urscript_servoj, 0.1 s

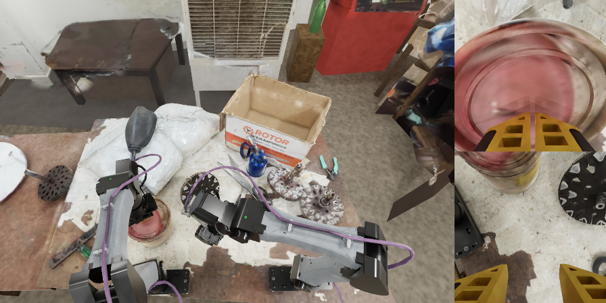R joints 69 77 66 -50 3 6, 128 70 193, 23 42 -88, 88 -48 0, 39. L joints 13 70 54 -73 0 -16, 181 272 132, 2 1 -100, 48 -88 0, 0. Camera -83 20 899, 56 -2 -83, -2 -100 1
servoj([1.1967, 1.3456, 1.1534, -0.8812, 0.0609, 0.1121]) # right
rq_move(149) # right
servoj([0.2293, 1.2175, 0.9400, -1.2711, -0.0011, -0.2718]) # left
rq_move(255) # left

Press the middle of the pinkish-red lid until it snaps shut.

rq_move(148) # right
servoj([0.2282, 1.2179, 0.9380, -1.2661, 0.0008, -0.2719]) # left
